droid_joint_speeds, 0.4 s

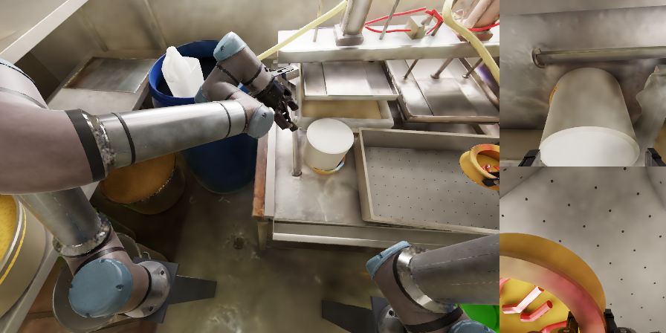R joints 32 -86 114 -108 -68 -115, 428 -621 115, 24 35 -91, -82 57 0, 24. L joints 52 -69 97 -145 -120 45, 549 -42 192, 0 -64 -76, 100 1 0, 88. Camera 54 2 703, 50 14 -86, 15 -99 -7

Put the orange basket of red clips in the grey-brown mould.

[0.01, 0.12, 0.13, -0.26, 0.00, 0.01, 1.00, 0.00, 0.00, 0.00, 0.00, 0.00, 0.00, 0.00]
